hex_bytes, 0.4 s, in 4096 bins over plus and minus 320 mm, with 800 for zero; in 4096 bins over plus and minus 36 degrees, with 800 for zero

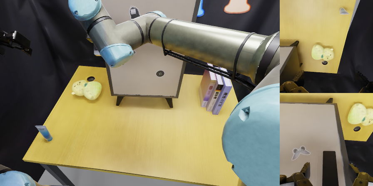R -123 381 647, 2 73 68, -100 0 3, 69. L -409 328 498, 2 88 47, -100 0 4, 88. Camera 896, 0 73 69, 100 1 0

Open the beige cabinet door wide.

7A0813869800800800595800800800800800800000
